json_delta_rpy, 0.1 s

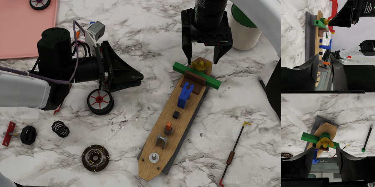R 369 -109 105, -2 -1 -100, 3 -100 1, 57. L 310 53 110, 29 -93 -24, -2 -25 97, 25. Camera 1 -1 697, 41 6 -91, 4 -100 -5

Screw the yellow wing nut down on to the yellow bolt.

{"right": {"position": {"x": 0.4, "y": -0.3, "z": -2.8}}, "left": {"grip": 0.28}}
